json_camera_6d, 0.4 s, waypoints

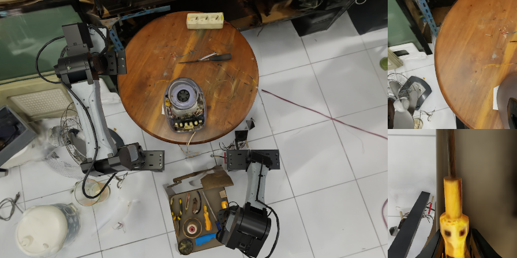R 154 386 1251, 1 19 98, -95 30 -5, 24. L -269 -211 856, 0 -30 95, 100 -1 -1, 98. Camera 1104, 0 -19 -98
{"right": {"position": [0.154, 0.386, 1.251], "rotation": [0.308, 0.934, -0.184, -0.951, 0.303, -0.054], "gripper": 0.024}, "left": {"position": [-0.269, -0.211, 0.856], "rotation": [-0.011, -0.954, -0.300, 1.000, -0.010, -0.005], "gripper": 0.098}}

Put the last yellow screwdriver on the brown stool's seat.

{"right": {"position": [0.154, 0.385, 1.251], "rotation": [0.305, 0.935, -0.182, -0.952, 0.301, -0.052], "gripper": 0.037}, "left": {"position": [-0.269, -0.211, 0.855], "rotation": [-0.010, -0.954, -0.300, 1.000, -0.009, -0.006], "gripper": 0.098}}
